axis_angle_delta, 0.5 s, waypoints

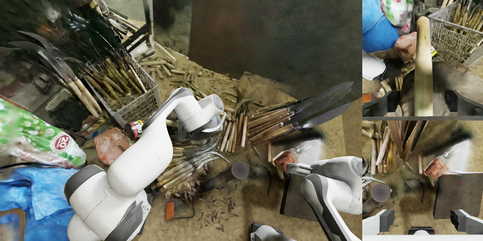R 337 -388 327, 3 0 -100, 0 -100 0, 78. L 429 234 341, -14 54 -83, 99 14 -7, 63. Camera 126 148 1159, 37 8 -92, 24 -97 1

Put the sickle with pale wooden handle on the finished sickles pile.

left position: 0.1 0.1 -1.0; rotation: -0.88 -0.33 -0.34 0.6; gripper: 6.4
